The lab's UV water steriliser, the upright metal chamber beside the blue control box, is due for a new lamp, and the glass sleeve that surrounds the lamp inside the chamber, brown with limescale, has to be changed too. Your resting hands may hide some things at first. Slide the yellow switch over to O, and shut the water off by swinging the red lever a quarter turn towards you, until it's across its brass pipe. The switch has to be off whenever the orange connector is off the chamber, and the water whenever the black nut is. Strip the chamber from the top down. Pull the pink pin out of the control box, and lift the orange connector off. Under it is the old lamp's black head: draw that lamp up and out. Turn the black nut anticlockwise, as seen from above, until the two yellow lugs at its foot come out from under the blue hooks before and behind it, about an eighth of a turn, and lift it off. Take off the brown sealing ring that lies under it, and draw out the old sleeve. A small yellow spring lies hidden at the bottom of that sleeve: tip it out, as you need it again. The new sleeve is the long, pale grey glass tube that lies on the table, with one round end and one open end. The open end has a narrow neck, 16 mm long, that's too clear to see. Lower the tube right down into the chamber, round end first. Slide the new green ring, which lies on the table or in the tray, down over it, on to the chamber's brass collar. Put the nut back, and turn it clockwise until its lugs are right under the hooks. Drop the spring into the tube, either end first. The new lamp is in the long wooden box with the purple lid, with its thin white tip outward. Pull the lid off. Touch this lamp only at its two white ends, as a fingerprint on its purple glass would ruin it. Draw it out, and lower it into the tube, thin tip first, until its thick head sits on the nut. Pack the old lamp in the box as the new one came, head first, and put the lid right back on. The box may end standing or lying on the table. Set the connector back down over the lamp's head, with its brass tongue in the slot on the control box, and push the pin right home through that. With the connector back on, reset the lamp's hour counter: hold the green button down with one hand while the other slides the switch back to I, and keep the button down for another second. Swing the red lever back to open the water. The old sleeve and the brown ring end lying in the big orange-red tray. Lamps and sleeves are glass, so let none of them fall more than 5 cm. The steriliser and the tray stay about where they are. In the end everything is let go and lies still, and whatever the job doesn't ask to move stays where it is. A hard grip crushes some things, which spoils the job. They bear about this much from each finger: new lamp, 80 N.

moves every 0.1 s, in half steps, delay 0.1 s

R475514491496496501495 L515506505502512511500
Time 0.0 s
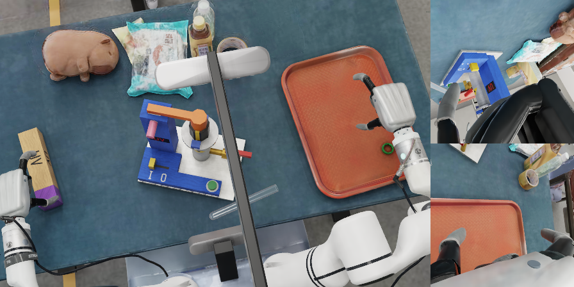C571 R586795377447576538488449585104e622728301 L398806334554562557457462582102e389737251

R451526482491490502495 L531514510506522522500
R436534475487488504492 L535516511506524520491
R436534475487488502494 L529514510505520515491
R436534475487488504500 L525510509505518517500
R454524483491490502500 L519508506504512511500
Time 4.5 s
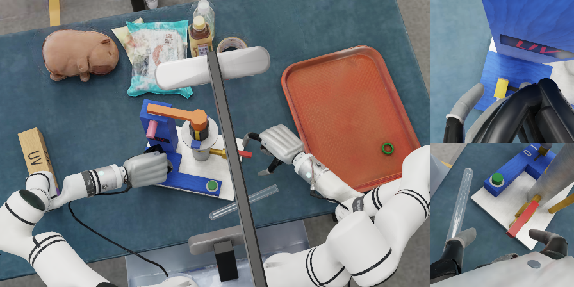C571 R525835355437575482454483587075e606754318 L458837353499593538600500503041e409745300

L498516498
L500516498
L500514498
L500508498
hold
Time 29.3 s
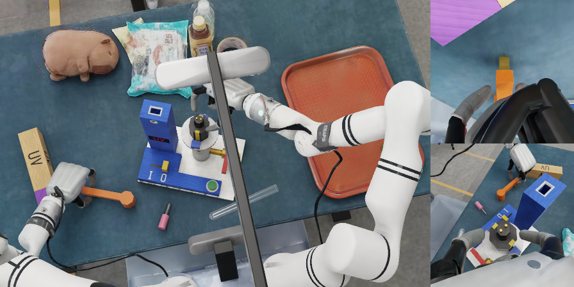C571 R492789365440570462446500584048e584706335 L417844334546588491519500598028e396740283

R493510495
R493508496500500498476
R495508497500500498476
R496504499502500500469
R500502500500500500480
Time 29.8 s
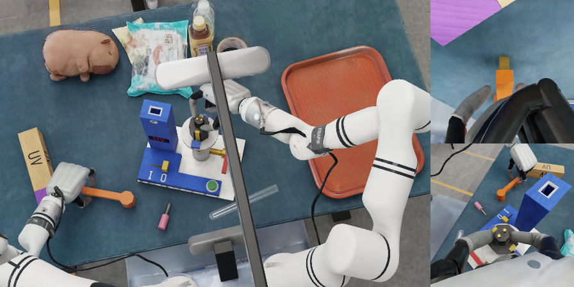C571 R490791364441571462446500584021e582707336 L417844334546588491519500598028e395739283

R502500500500500500484
R502500500500500500484
R502500500500500500484
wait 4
R500474502 L489478502
R500448502 L479456504502500502500
R496424501 L487444502510512512500
R496418499 L505444497517522518500
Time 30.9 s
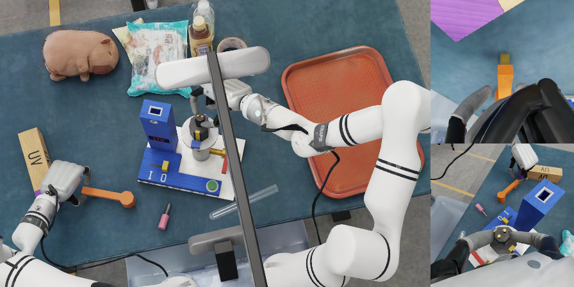C571 R491785364441571462446501584020e582701334 L415839334544590492520499598029e395735282

R496416499 L517452495519524518500
R496420499 L517458495519522518500
R496444499 L515474495512516511500
R496444501 L513476494512514511500
R498434502 L514470493515520517500
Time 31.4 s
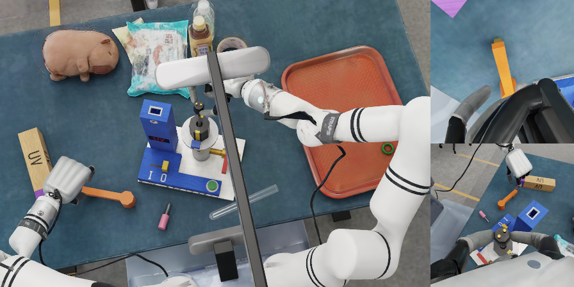C571 R490767364441571461446501584020e583687323 L417828333529596499539489592029e393728281

R497444504 L515474495510516510500
R498446502 L513474496512514511500
R500434500 L515470495517520518500
R497440504 L515476495512516511500
R495446503496498507490 L513474494512516513500
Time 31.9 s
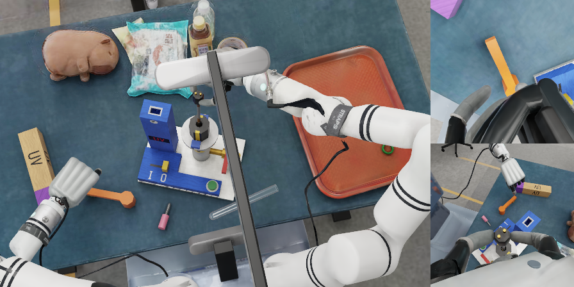C571 R490753364441571461446501584020e584679313 L421822332516598508554485582029e393725279

R492440500489496516490 L516466493518522520500
R491444506485496526490 L522460492520524520500
R489464504480496529490 L520460492519524518500
R490480500478494530490 L520460492519524518500
R488482498477494532490 L520460494520526520500
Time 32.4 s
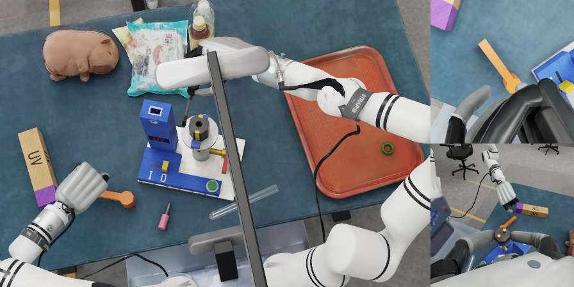C571 R488742364431553451443502582020e593685315 L425813330502598522572484567029e393720278

R488488498477494532490 L522460494520526520500
R487490495478494530490 L520460494520526520500
R487492493476494530490 L520460492518526520500
R489494494475494532490 L520458494518526520500
R489496494475496532490 L522458494520526520500
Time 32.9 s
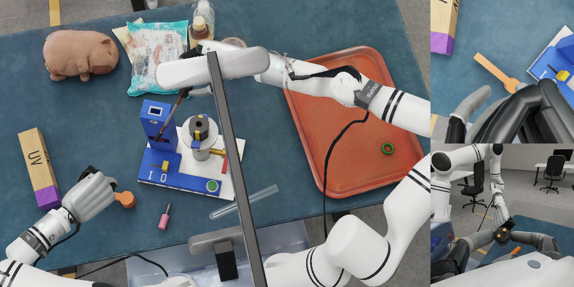C571 R485740362424518438437502578020e602709324 L430802328490590542590490543029e394713276

R489496494476496530490 L522460494520524520500
R487496493476494530490 L520460494520524520500
R487496493475494532490 L520460494520526520500
R489496494475494532490 L520460494520526520500
R489496494475494532490 L520460494520526520500
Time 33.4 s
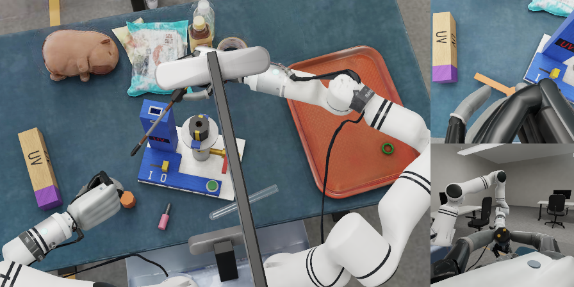C571 R482739359426487434433502574020e604730328 L434793327486579559597500523029e396706275

R492496498486498518490 L520462494520526522500
R498498500495500505490 L520462494520526522500
R500496502 L522460494520526520500
L520458494520526520500
L520458494520526522500
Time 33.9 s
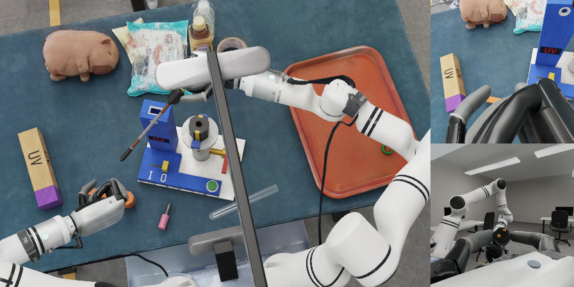C571 R481739358430475434431501573020e602741328 L438783325488565575598517502029e399697273

L519460496520526522500
L521460496520526520500
L522460494520526520500
L522460494522526523500
L520458494522526523500
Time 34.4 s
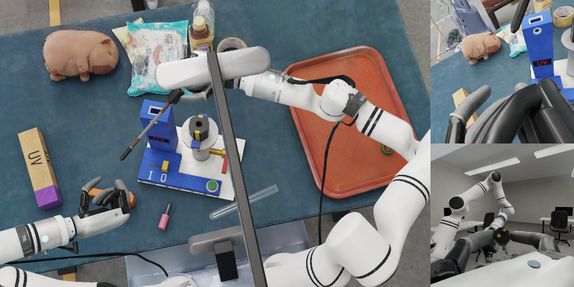C571 R481739359429474434431501573020e602741328 L444772323496546589590539483029e405687268

L513474496512516513500
L513478498512514511500
L515476497514516513500
L513474496514516513500
L508484500507510507500
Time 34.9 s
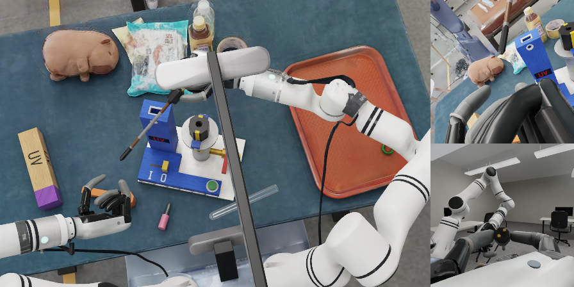C571 R481739359430474434431501573020e602741328 L446766322504537593583551477029e409682265

L508488500505508505500
L509486498507508505500
L509484498509510508500
L509486498509510508500
L508486500509510508500
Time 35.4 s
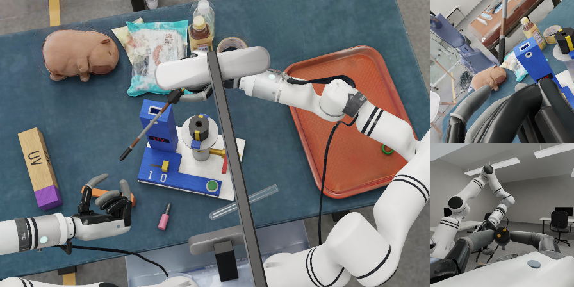C571 R481739359430474434431501573020e602741328 L448763321509531595577558474029e412679262

L509486498507508505500
L506490499504506503500
L504496501
L504498501
L504500501
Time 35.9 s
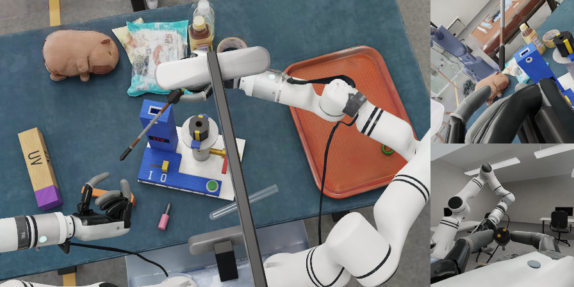C571 R481739359430474434431501573020e602741328 L448761321512529595574561472029e413678261

hold
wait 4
L507496518
L511494535500502502500
L509494526
L507496524
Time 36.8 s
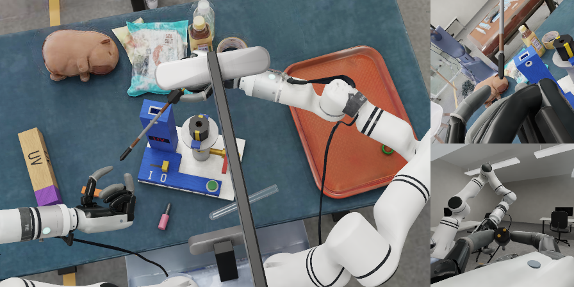C571 R481739359430474434431501573020e602741328 L450760325513529595574561471029e413679262

L509498526
L509496526
L505498515
L504500513
L503500515
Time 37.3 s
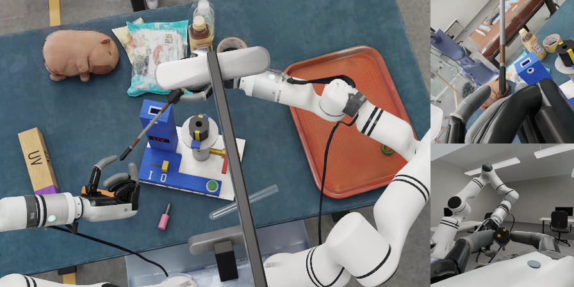C571 R481739359430474434431501573020e602741328 L452760330513529595573562471029e413679264

L505498515
L505498515
L504498511
L500502510500500502477
L500504510500500502477
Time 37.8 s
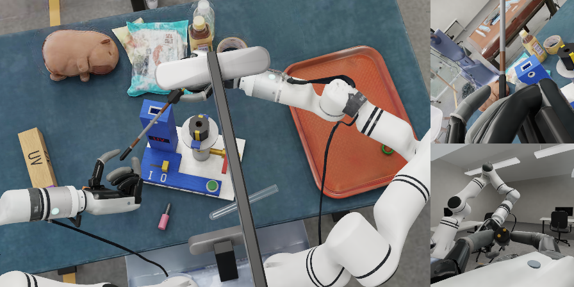C571 R481739359430474434431501573020e602741328 L453760333513529595573562471026e412679266

L498502508502500502481
L500500502500500500495
hold
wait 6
R500500500500500500530
R500500500500500500530
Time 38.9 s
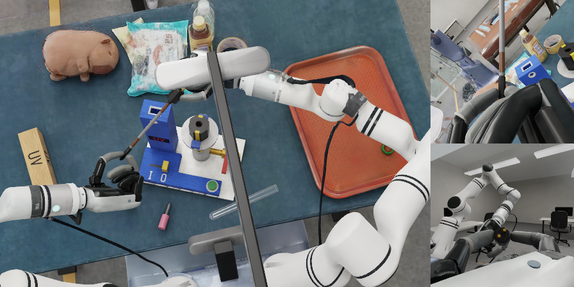C571 R481739359429474434431501573021e602741328 L454760334513529595573562471007e412680267

R500500500500500500521
R500500500500500500507
hold
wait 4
R515490515
R531478529
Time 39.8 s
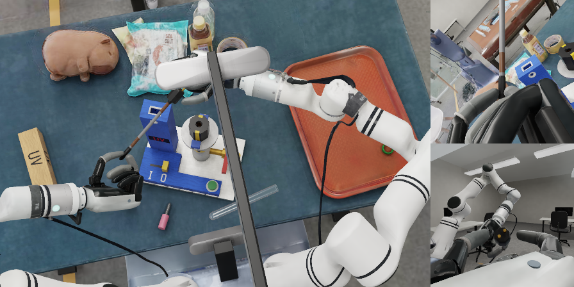C571 R481739359430474434431501573039e603740328 L453760334513529595573562471007e412680267

R534492533510504492506
R531514527516504481506
R521540516522504474507 L485522491497490493498
R513554509524504470507 L473542482494478489498
R506554499522502470508 L462558474489472484498
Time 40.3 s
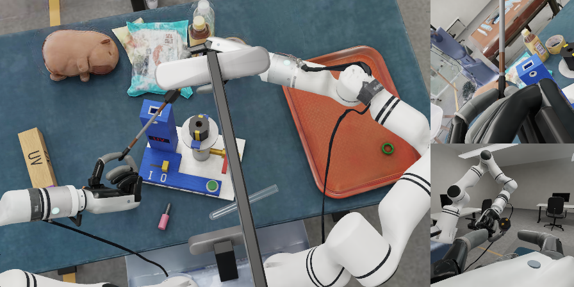C571 R488741365425492434434502575042e605731327 L452762333510529595576560474007e411681267

R506550501522504472507 L463560472489472482498
R504538501516504481505 L472546478491478486498
R504538499514502480507 L474546478491478486498
R506546501517502475507 L468552477491474484498
R504536501516502479505 L474546478490478488498
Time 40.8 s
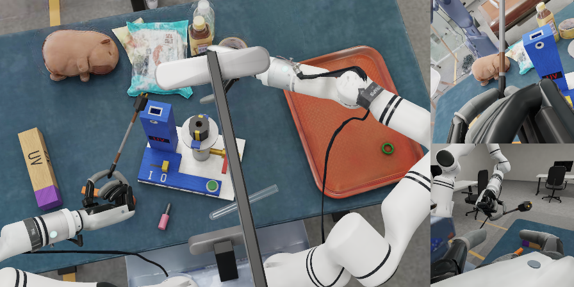C571 R489752366425518437436503577047e605722326 L443775328493536593587548488007e404689269

R504536501516502481506 L473544480491478486498
R506544499519504477507 L468550477491474484498
R506538499516502481506 L474544478492480488498
R504538499516502479507 L474542478493480486498
R505544503519504475506 L468550477493474484498
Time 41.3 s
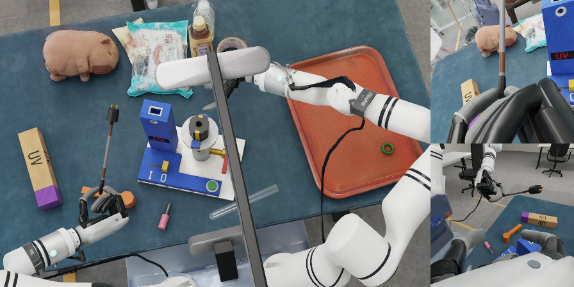C571 R490761366428540443439503579051e603713326 L436786322480544588593537503007e396701268

R504536499514502480505 L473544480492480488498
R506536501514502480507 L473544480493480486498
R506544501519504475507 L467550479493474484498
R504536499516502481505 L473544480494480489498
R504536501516502481507 L475540481494480487498
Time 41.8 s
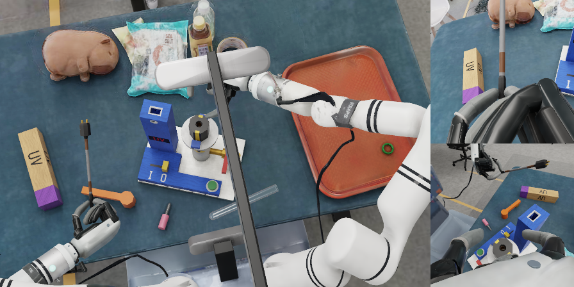C571 R492772366438562453441503581055e593701328 L428800317468553578594525521007e390715263

R507544504519504477507 L468548477493474484498
R504536499514502480506 L473542480494478487498
R504536501514504480507 L473542482494480487498
R505542503517504477507 L467550479493476484498
R503538495512502482505 L473542480494480489498
